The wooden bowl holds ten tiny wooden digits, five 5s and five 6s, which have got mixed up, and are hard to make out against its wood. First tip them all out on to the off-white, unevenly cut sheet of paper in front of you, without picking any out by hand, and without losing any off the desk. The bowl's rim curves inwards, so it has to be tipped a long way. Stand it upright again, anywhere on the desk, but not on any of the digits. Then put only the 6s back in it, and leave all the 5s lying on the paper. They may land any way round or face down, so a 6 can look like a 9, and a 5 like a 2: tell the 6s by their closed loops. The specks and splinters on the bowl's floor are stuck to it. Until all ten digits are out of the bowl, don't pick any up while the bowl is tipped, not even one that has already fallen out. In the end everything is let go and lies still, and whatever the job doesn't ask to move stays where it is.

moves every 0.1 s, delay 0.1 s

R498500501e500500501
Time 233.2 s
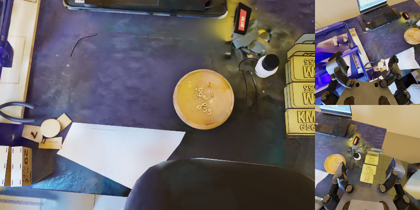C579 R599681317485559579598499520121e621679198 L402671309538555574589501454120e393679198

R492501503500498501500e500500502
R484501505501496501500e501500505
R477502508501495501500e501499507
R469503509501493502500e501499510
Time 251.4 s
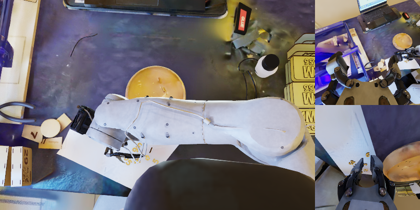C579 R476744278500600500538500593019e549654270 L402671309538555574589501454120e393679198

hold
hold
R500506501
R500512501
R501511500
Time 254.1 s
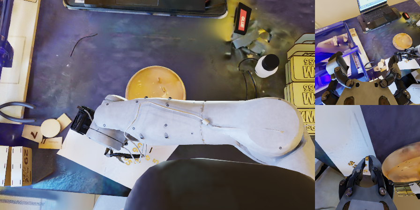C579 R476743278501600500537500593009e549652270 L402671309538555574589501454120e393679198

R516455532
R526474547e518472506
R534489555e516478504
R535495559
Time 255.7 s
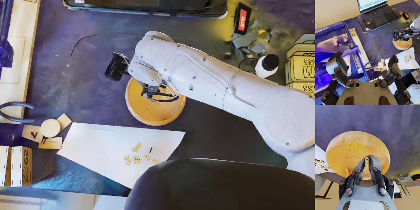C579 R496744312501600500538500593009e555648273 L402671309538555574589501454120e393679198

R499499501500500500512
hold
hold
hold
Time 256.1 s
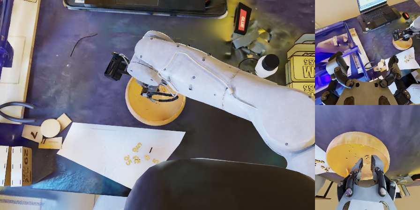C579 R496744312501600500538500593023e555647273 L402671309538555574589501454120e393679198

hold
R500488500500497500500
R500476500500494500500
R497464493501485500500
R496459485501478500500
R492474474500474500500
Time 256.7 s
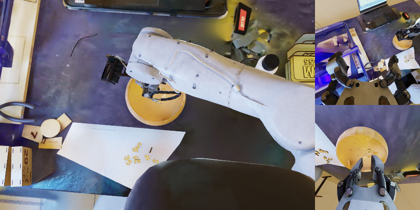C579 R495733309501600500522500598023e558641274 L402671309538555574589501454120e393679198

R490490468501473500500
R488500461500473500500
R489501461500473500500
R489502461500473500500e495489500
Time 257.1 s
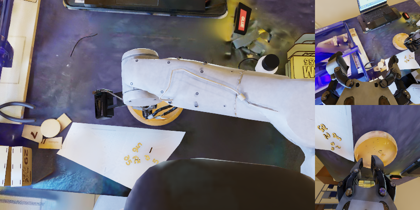C579 R491729296500600501483499599023e560635274 L402671309538555574589501454120e393679198

R489502460500473500500e492491499
R490504462500472499500
R489505462500472499500
R489510463500473500500
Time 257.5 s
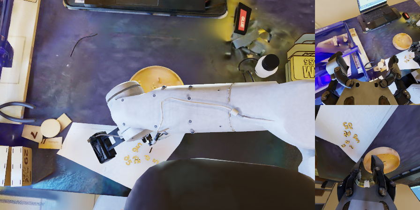C579 R486730280500600501445500584023e557633274 L402671309538555574589501454120e393679198

R490515465500473500500
R494524475499478500500
R497530483499483500500e495527499
R501526493499490499500e498526499
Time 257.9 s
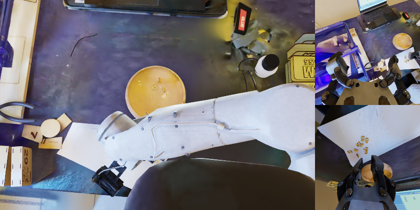C579 R483737269499600502419499559023e552636273 L402671309538555574589501454120e393679198

R500521494498495500500
R500511499
R501505498
hold
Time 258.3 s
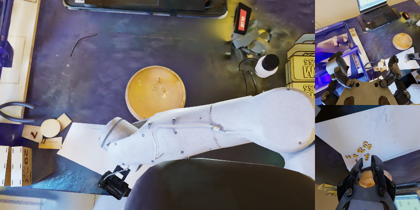C579 R483743268500600501415499553023e552643273 L402671309538555574589501454120e393679198

hold
R501507501
R501513502
R501512501
R500509499
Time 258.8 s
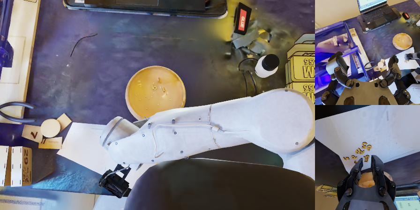C579 R483746269500600501415499553023e552644273 L402671309538555574589501454120e393679198

R500505499
R500502499
hold
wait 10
R501501499500500500476
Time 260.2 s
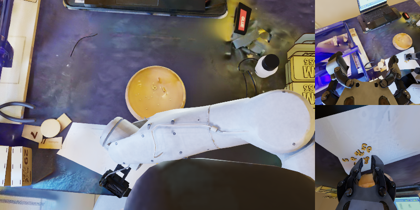C579 R483747269500600501415499553023e552645272 L402671309538555574589501454120e393679198

R501501499500500500476
R501492499500501500486
R500483499500502500486
R502461507501507500486
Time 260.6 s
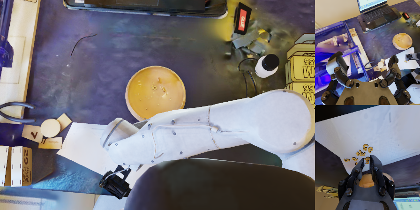C579 R483747268500600500415500553015e552645272 L402671309538555574589501454120e393679198

R505445513501512500490
R512456530502519501490
R518473541502524501490
R525488547501526500490
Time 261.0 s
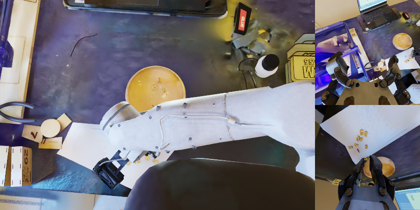C579 R487730274500600500430500571015e558634274 L402671309538555574589501454120e393679198

R524494549501526500490
R526498548500526499490
R526498548500526500490
R525510545501525500490
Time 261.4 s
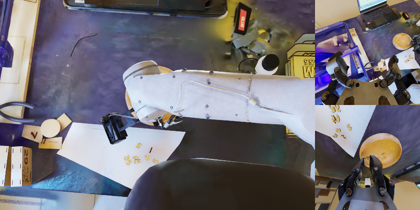C579 R496728293500600500461500592015e565633274 L402671309538555574589501454120e393679198

R524521542501524500490
R515531523499514500490
R506535509499505500490
R501528499
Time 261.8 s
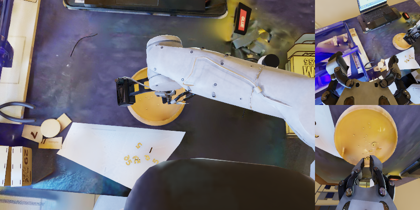C579 R503737307500600501486499599015e566639274 L402671309538555574589501454120e393679198

R500519498
R500509500
R500503500
hold
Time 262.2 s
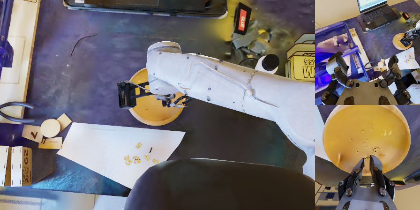C579 R503744307500600500486500599015e564643274 L402671309538555574589501454120e393679198

hold
hold
R499499500500500500514
R499499500500500500510
R500499500500500500507
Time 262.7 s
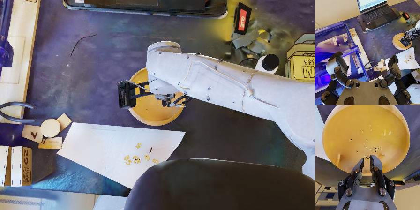C579 R503744307500600500486500599020e564643274 L402671309538555574589501454120e393679198

hold
hold
hold
R500487500500502500500
R500475500500504500500
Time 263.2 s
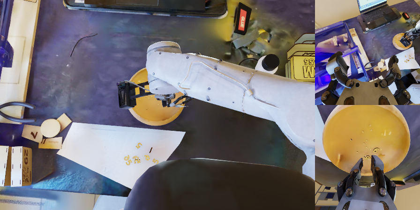C579 R503744307500600500486500599023e564643274 L402671309538555574589501454120e393679198

R491463489501511500500
R484458476501518500500
R472474459500521501500
R467493450500523500500
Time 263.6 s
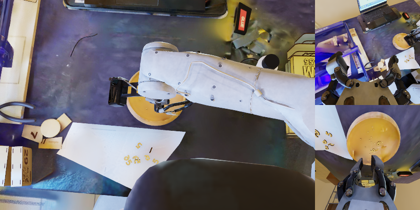C579 R499730300501600501509499600023e566637274 L402671309538555574589501454120e393679198

R464502441499522500500
R464504440499522501500e476505499
R465509442499523501500e472512498
R467515444500523500500
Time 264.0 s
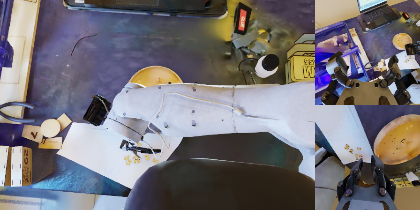C579 R485730278501600501545499589023e559639274 L402671309538555574589501454120e393679198

R476525459499517500500
R486532475498511500500
R496529491499508500500
R499521495499504500500
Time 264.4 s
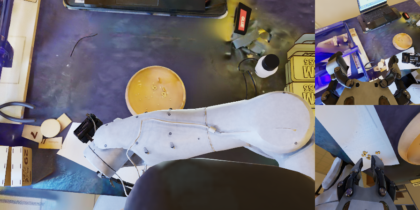C579 R477739264501600500565499576023e551648272 L402671309538555574589501454120e393679198

R500511499
R500504500
hold
hold
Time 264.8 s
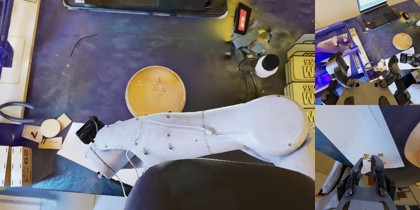C579 R477743263501600499567500574023e550652271 L402671309538555574589501454120e393679198

R499507500
R499514499
R500513498
R500509498
R499504499
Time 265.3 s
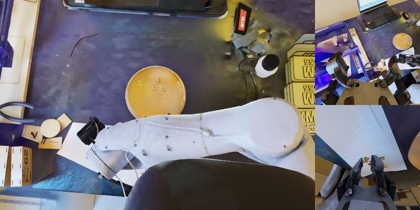C579 R477747263501600500567500574023e549654270 L402671309538555574589501454120e393679198

hold
R501502500
R501502500
R501502499
R501502499
R501502500
R501502500
R501502499
R501502499
R501502500
R501502500
R501502499
R501502499500500500476
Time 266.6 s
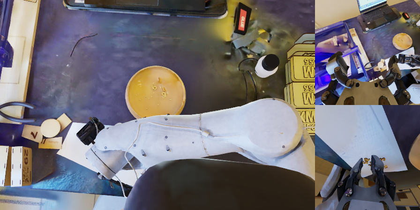C579 R476747263501600500567500574023e549654270 L402671309538555574589501454120e393679198

R501502500500500500476
R501491500500500500486
R501481500500499500486
R503459510500497500486
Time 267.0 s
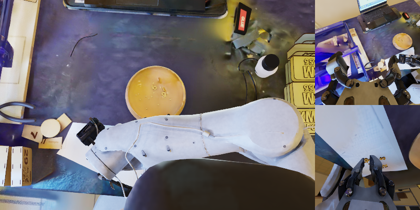C579 R477746262501600500567500575015e550653270 L402671309538555574589501454120e393679198

R506443519501495500490
R511456543502493501490
R518477559501491501490
R524492570501493500490
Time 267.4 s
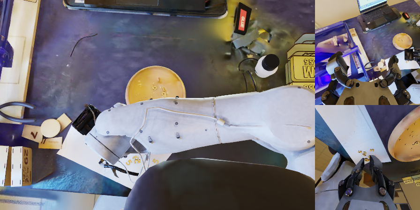C579 R480729273500600499558501581015e554641273 L402671309538555574589501454120e393679198

R525497569501493499490
R524507565501493499490
R522514563501493500490
R514528538501497500490
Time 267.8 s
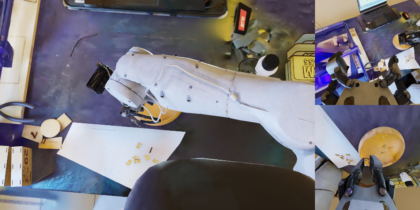C579 R489730300500600499547500588015e557639274 L402671309538555574589501454120e393679198

R505537514
R500533498
R500522498
R499510499
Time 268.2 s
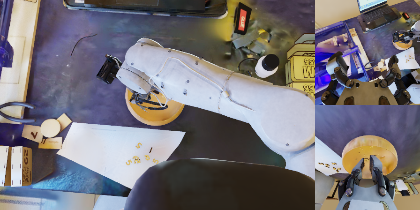C579 R491742307500600500546499589015e554646273 L402671309538555574589501454120e393679198

R499503500
hold
hold
hold
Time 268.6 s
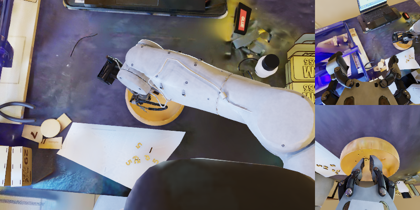C579 R491744307500600500546500589015e553647272 L402671309538555574589501454120e393679198

hold
R500500499500500500514
R500500499500500500507
hold
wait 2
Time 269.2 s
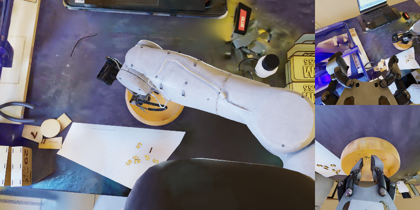C579 R491744307500600500546500589022e553647272 L402671309538555574589501454120e393679198

hold
R500487501500496500500
R500475501500493500500
R500463494500484500500
R500459484500476500500
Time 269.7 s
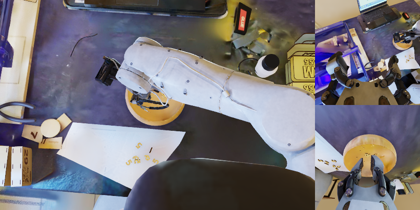C579 R491740307501600500541500591021e554645273 L402671309538555574589501454120e393679198

R499473474501473500500
R499489468501472500500
R500499462500471500500
R501501462500471500500
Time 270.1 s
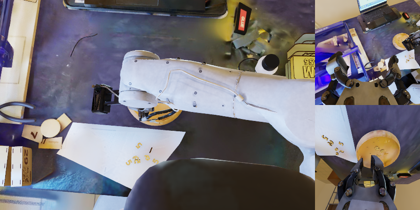C579 R491729295500600500498500600021e559635274 L402671309538555574589501454120e393679198

R501501462500472499500
R500501462500472499500e499489500
R500502463500471500500
R500504463500471500500
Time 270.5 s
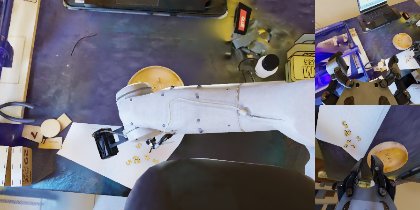C579 R491730279500600501457499590021e561632274 L402671309538555574589501454120e393679198

R500509464500472499500
R500514465500471499500
R501522476500477500500
R501528484499483500500
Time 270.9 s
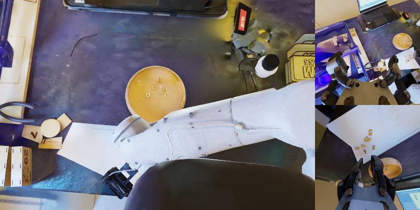C579 R490734266499600502424499565021e558632274 L402671309538555574589501454120e393679198

R502526492499489499500
R501520497499493499500
R500511500500497499500e500513500
R500504499e502509500
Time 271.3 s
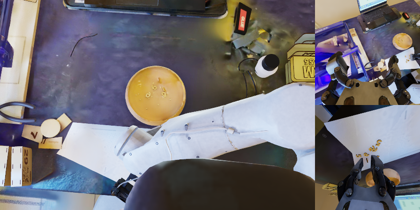C579 R491743264500600501415500553021e557637274 L402671309538555574589501454120e393679198

hold
hold
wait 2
R501504502
R502509502
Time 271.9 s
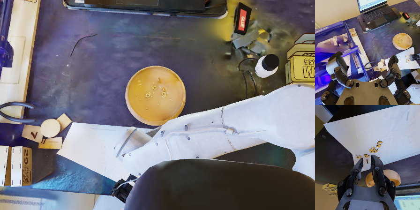C579 R491744263500600501415500553021e557639274 L402671309538555574589501454120e393679198

R502511501
R501509500
R501505500
R500502499
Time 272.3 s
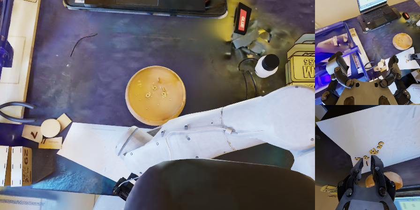C579 R491747264500600501415500553021e557641274 L402671309538555574589501454120e393679198

hold
hold
R500501499500500500478
R500500499500500500478
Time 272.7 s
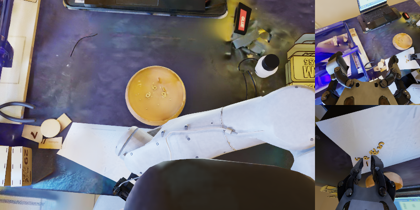C579 R491747264500600501415500553018e557641274 L402671309538555574589501454120e393679198

R500491499500501500486
R500483499500502500486
R500462506500507501486
R502446512501512501490
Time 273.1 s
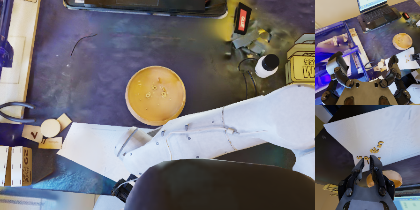C579 R492743263501600500417501556015e558638274 L402671309538555574589501454120e393679198

R505456529502519501490
R508474539501523500490
R511488546501526500490
R511495547501526500490
